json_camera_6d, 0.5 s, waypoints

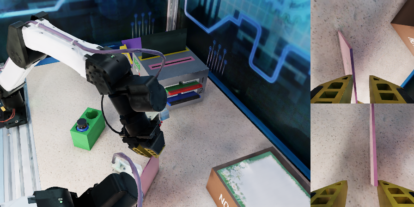R -69 221 615, 25 9 96, 92 30 -26, 34. L -7 127 661, 37 81 45, 81 -5 -58, 18. Camera 658, 3 -74 -67
{"right": {"position": [-0.069, 0.221, 0.615], "rotation": [0.314, -0.949, 0.009, 0.916, 0.301, -0.265], "gripper": 0.034}, "left": {"position": [-0.007, 0.127, 0.661], "rotation": [0.444, -0.585, 0.679, 0.814, -0.053, -0.578], "gripper": 0.018}}

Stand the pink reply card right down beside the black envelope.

{"right": {"position": [-0.051, 0.206, 0.623], "rotation": [0.270, -0.961, -0.056, 0.905, 0.273, -0.326], "gripper": 0.033}, "left": {"position": [-0.013, 0.127, 0.665], "rotation": [0.439, -0.588, 0.679, 0.828, -0.029, -0.561], "gripper": 0.018}}
